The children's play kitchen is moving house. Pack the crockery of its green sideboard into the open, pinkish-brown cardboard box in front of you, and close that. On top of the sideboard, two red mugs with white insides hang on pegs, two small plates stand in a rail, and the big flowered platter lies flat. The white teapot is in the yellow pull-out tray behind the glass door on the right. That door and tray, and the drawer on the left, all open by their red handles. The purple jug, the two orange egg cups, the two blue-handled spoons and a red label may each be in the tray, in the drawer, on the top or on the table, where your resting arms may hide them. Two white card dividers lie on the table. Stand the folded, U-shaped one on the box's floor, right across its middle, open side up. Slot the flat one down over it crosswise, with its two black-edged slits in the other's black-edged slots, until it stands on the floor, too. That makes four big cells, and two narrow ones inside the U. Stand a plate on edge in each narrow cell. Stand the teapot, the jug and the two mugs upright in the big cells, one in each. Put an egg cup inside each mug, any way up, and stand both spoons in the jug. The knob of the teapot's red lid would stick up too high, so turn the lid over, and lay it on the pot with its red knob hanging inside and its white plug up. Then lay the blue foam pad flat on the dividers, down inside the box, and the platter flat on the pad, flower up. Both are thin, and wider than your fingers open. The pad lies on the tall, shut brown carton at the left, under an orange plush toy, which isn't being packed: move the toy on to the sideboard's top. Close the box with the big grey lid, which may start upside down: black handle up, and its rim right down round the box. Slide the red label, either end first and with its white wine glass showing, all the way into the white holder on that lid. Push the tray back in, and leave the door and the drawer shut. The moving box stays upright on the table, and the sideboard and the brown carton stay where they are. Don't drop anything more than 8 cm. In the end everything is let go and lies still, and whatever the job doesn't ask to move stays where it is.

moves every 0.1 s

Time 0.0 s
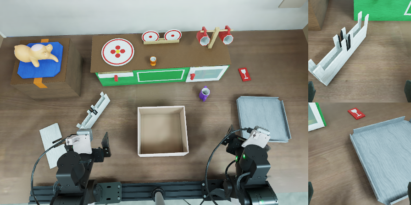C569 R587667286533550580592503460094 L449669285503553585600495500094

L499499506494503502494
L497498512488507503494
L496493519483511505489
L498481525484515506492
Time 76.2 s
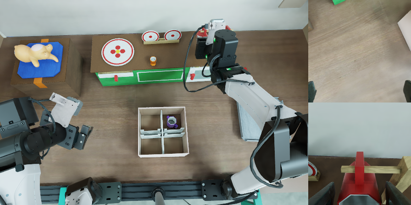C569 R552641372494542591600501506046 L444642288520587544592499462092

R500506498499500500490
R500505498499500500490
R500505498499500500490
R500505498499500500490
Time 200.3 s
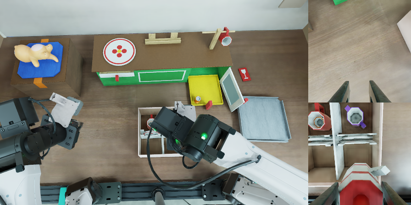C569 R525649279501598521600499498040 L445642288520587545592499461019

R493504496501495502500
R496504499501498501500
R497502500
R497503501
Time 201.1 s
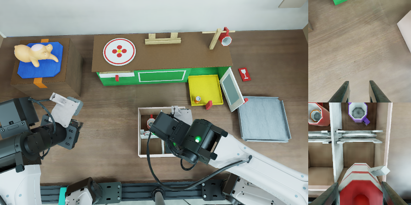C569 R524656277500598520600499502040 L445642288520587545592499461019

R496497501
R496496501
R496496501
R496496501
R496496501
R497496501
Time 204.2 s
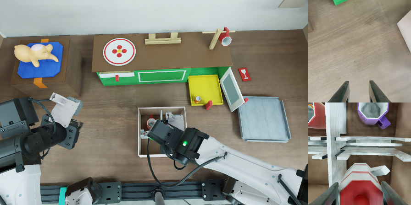C569 R520675279496597522600504504040 L445642288520587545592499461019

R512521497498501495500
R512520497498501495500
R512521497498501495500
R512520497498501495500
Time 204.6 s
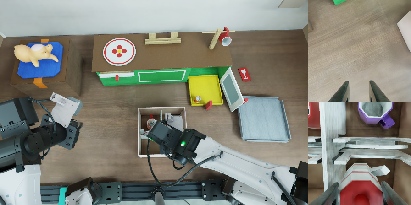C569 R519677279495597523600504504040 L445642288520587545592499461019

R513517496498501495500
R513514496498501495500
R512512497498501495500
R512512497498501495500
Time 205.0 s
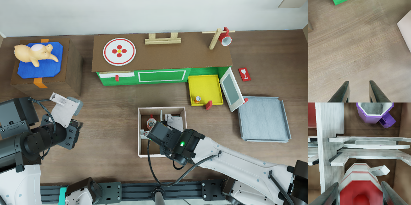C569 R520679279496597522600504504040 L445642288520587545592499461019

R512512497498501495500
R511511497498501496500
R510509498498501496500
R507505500
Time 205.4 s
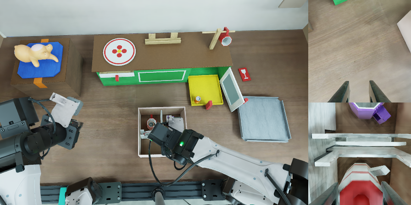C569 R522681278499598521600500503040 L445642288520587545592499461019

R504502500
R502501499
hold
hold
hold
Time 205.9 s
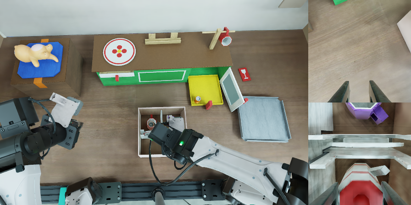C569 R522681279500598521600500503040 L445642288520587545592499461019

R501500500500500500514
R500500500500500500507
hold
hold
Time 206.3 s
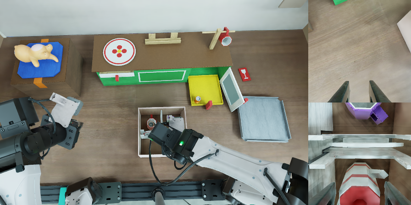C569 R522681279500598521600500503047 L445642288520587545592499461019

hold
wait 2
R500490500503500504500
R499480501505500509500
R498467501505500509500
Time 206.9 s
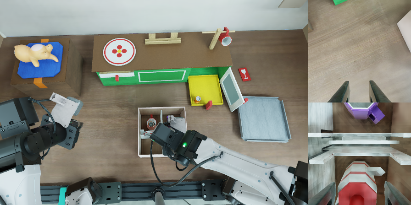C569 R523679278497597522600502503047 L445642288520587545592499461019

R497459502504499507500
R494456503503499505500
R488450507504500507500
R488455507499500506500
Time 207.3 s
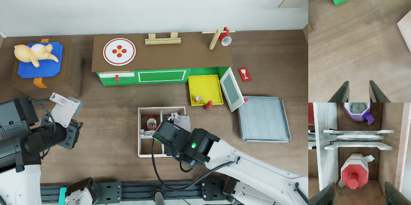C569 R524668278498597522600502503047 L445642288520587545592499461019

R489463507493499505500
R490476507486499504495
R489488505481497503495
R489495503478496503490
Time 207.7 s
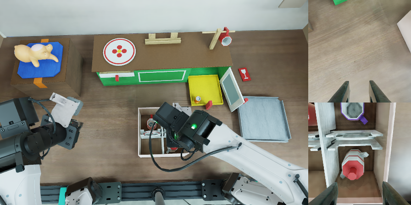C569 R526663280501600507600499500040 L445642288520587545592499461019

R488497502477496504492
R487497501477496504494
R487497500477496504500
R485501498484497506500
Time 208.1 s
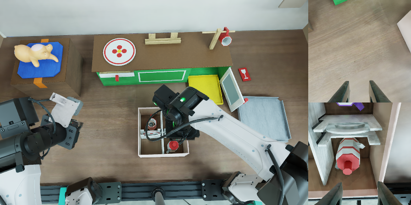C569 R526665281506598482600494502033 L445642288520587545592499461019

R485504498492497507500
R486504496496498506500
R489505496497499505500
R491508495497499504500
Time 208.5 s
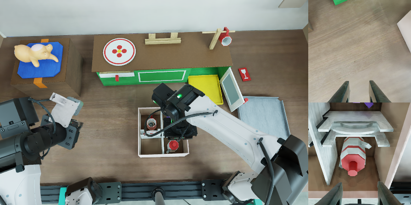C569 R524666281504598478600497504033 L445642288520587545592499461019

R493509494497500503500
R493509494497500502500
R493508494497500502500
R493505494498500502500
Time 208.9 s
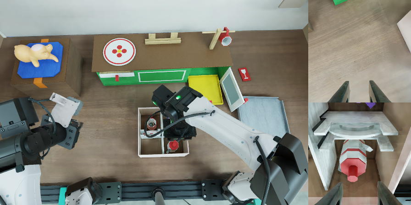C569 R524669280504597477600497504033 L445642288520587545592499461019

R493503494498500502500
R493501495498500502500
R493501496498500503500
R493501496498500503500
R493501496498500502500
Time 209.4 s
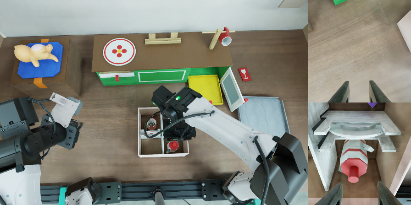C569 R524669280503597477600498504033 L445642288520587545592499461019

R494501496
R496500497
R497499499
hold
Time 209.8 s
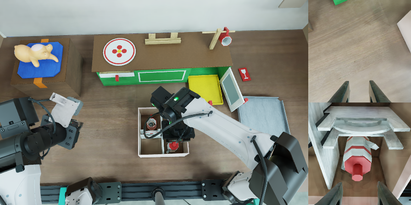C569 R523670279502597475600499504033 L445642288520587545592499461019

hold
hold
hold
R499507499
R499513498501501501500
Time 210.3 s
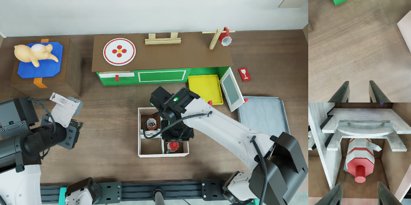C569 R522670279501597476600500504033 L445642288520587545592499461019

R501517495
R503513494
R503511494
R502510495
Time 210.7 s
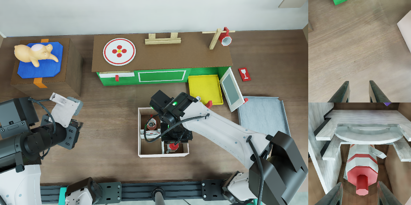C569 R522675278500597477600500503033 L445642288520587545592499461019

R503511495
R503510495
R503511495
R503510495
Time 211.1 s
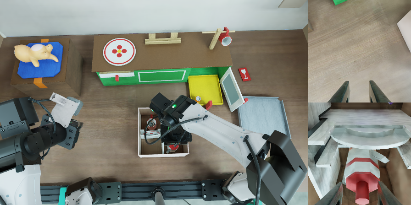C569 R522677278500597477600500503033 L445642288520587545592499461019

R503508496
R503505496
R503503497
R503502497
R503503498
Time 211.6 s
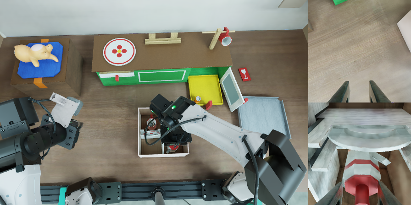C569 R522678277501597477600500503033 L445642288520587545592499461019

R503502498
R502502498
hold
hold
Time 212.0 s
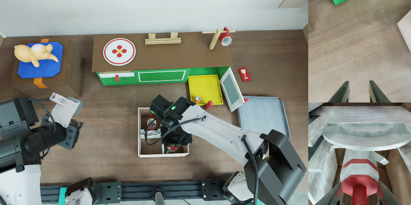C569 R522679277501597476600499503033 L445642288520587545592499461019

hold
hold
R500500500500501500495
R500500500500501500495
R500500500500501500492
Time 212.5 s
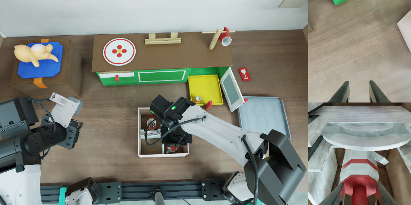C569 R522679277501597476600499502027 L445642288520587545592499461019

R500500500500500500492
R500500500500500500492
R500500500500500500492
R500500500500500500492
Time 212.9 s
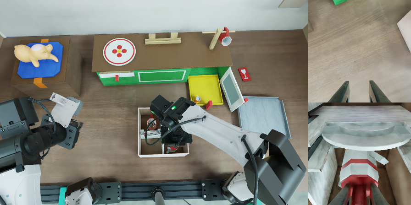C569 R522679276501597476600499502015 L445642288520587545592499461019

R500500500500500500493
R500500500500500500494
R500500500500500500495
R500500500500500500495
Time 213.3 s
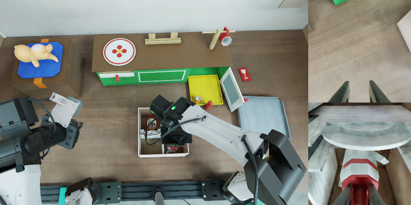C569 R522679276501597476600499502012 L445642288520587545592499461019

R500500500500500500506
hold
hold
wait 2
R499490501504500504500 L511501500504506498500
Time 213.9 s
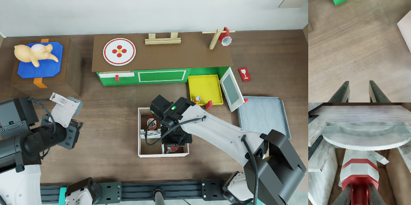C569 R522679276501597476600499502013 L445642288520587545592499461019

R499480501507500507500 L522502500509513495500
R499467502507500507500 L531503499513518493506
R497455503506500506500 L537504499514521491506
R496455506507497508500 L541504499515523490506
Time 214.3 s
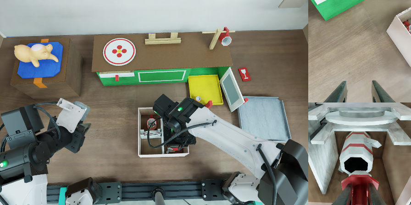C569 R523672276498598479600502502013 L452643288531579553586501449025

R492457511511494512500 L543504498514524489500
R494465510514490516500 L545504497514524489500
R495471509516486518500 L545503496514524489500
R497477507516484519500 L545503495514523489506
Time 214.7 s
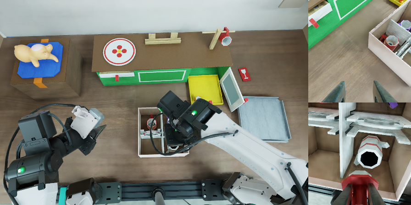C569 R521663278484598491598517513013 L464644289550567556572504431029

R502483504515483517500 L545504494513523489506
R504485505514482516500 L544504493512522489506
R504485505515481516500 L543505492511522489500
R503484505516481517500 L542506491510521489500
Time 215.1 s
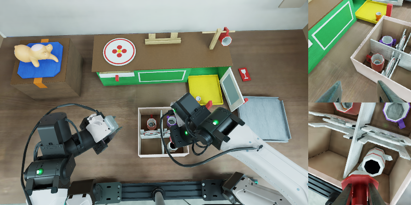C569 R522660280468595502591530530013 L477645290567552553554515417036

R503484504516481517500 L541507490509521489500
R502484504516480517500 L540507489508521489506
R502485504516480517500 L538508489507521489506
R501485504516479517500 L537508489507521490505
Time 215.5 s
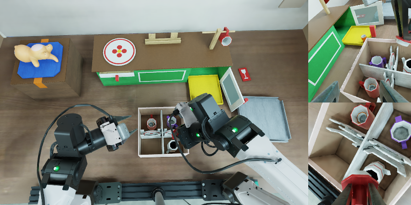C569 R523657282452587510579538549013 L489644289582535545536528411042

R501484503516479517500 L535511489505521491500
R500483503517479518500 L533512489505521491500
R500483502518479519500 L531512488506522491500
R500482501518478519500 L529513487505522492500
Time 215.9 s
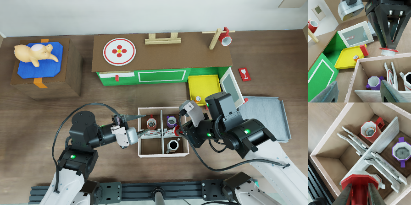C569 R525655285437576513563541566013 L500645290593522530520540410043

R499482501518478519500 L527512486505522493500
R498481501519478519500 L524512487506522493500
R498481501519478519500 L522510487507522494500
R497484499515483515500 L515511486502517496500
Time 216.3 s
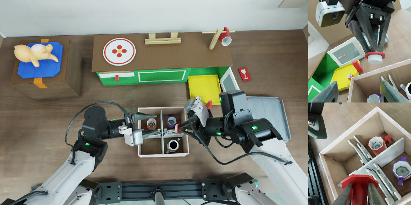C569 R526652286423563511544539581013 L508647289598512513505548413043

R496487498513485513500 L512507488500511498500
R497488498511488512500 L512502492500506499500
R499489500510490511500 L512502495499504500500
R499489500509491510500 L511501499
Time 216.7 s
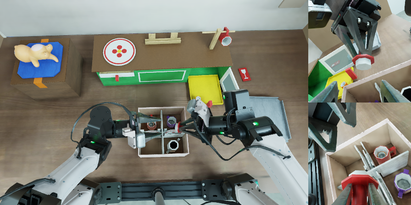C569 R525650286417556508533536587013 L511648287599511506500550413043

R499489501509491509500 L511499502
R500488502511489512500 L508498504
R501486503514486515500 L506497505
R500485502513488513500 L504497505
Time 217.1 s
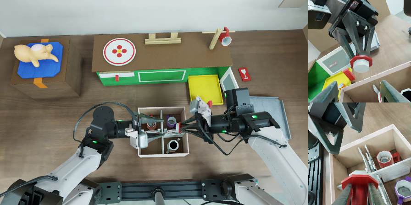C569 R526651286412547502521534592013 L512648286599511505499549413043

R498482504513492510500 L504497504
R498480505512496507500 L504497504
R499482505508498505500 L504497503
R500484505506499504500 L502498503
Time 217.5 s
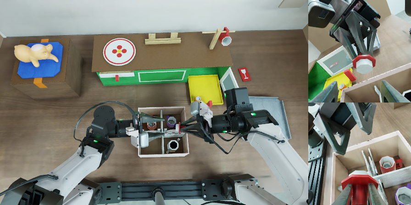C569 R526650286410543500514530594013 L513648287599511505499549413043

R500484505506499504500 L501499502
R500487504505499503500
R500492502503500502500
R500496501
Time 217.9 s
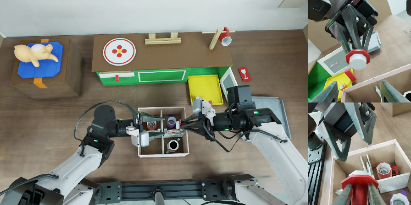C569 R526647287408540501513526596013 L513648287599511506499549413043

R500498500
hold
hold
hold
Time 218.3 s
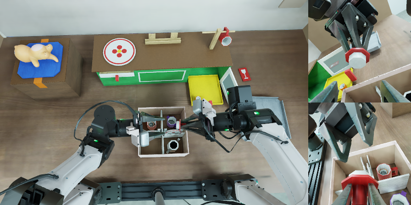C569 R526646287408540502513525596013 L513648287599511506499549413043

hold
hold
L509499500501500499500
L516498500
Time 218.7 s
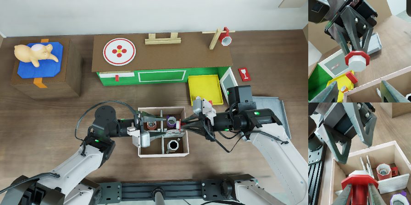C569 R526646287408540502513526596013 L515647287599510504499551414043

L514501501
L512501504498497501500
L512501505499497501500
L512500505
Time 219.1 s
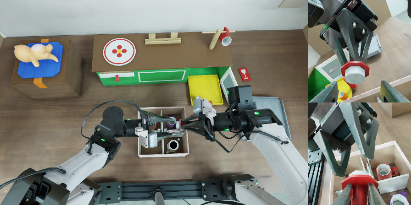C569 R526646287408540502513526596013 L520647287599510504498550414043

L508501504
L507501504
L507501503
L508501503
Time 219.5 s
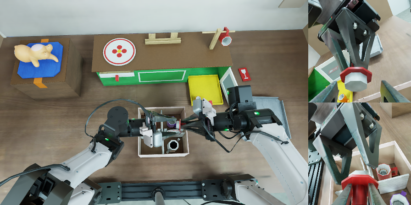C569 R526646287408540502513526596013 L523647287599511505499550414043

L508501503
L506501503
L503502503
L501501503
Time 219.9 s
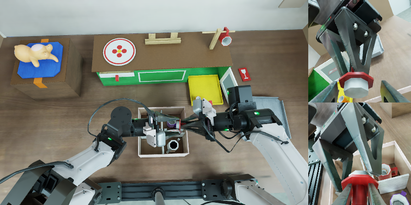C569 R526646287408540502513526596013 L525648287599511505499550414043

L500501502
hold
hold
hold
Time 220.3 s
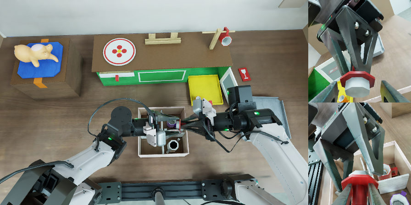C569 R526646287408540502513526596013 L525648288599511506500550413043

L500500500500500500495
L500500500500500500495
L500500500500500499492
L500500500500500500492
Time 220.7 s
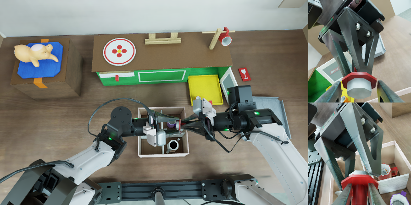C569 R526646287408540502513526596013 L525647288599510506500551414035

L500502499499500500492
L500502499499500500492
L500501499500500500492
L499502500500500500492
